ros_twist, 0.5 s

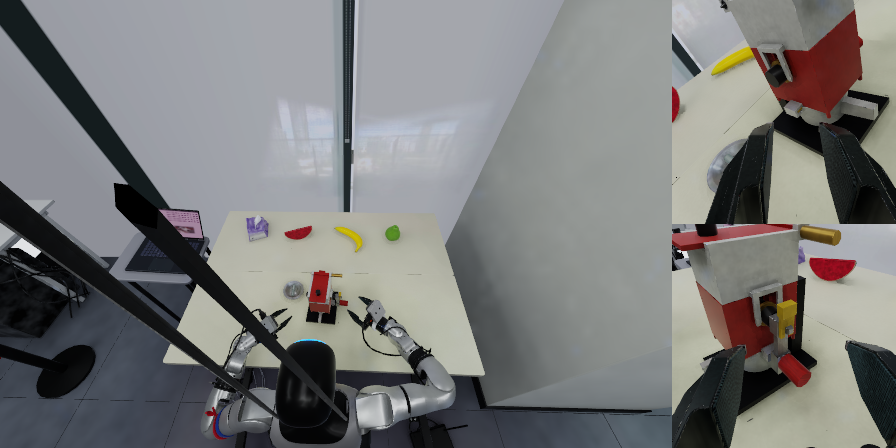R 312 -109 141, 65 75 -12, 75 -66 1, 60. L 285 134 128, 68 -71 -18, -72 -59 -37, 26. Camera -76 -66 1005, 67 3 -74, 1 -100 -3

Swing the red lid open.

right_twist: {linear: {x: 0.000, y: 0.000, z: 0.000}, angular: {x: 0.00, y: 0.00, z: 0.00}}
right_gripper: {position: 0.060}
left_twist: {linear: {x: 0.001, y: -0.058, z: 0.052}, angular: {x: 0.54, y: -1.07, z: -0.09}}
left_gripper: {position: 0.026}
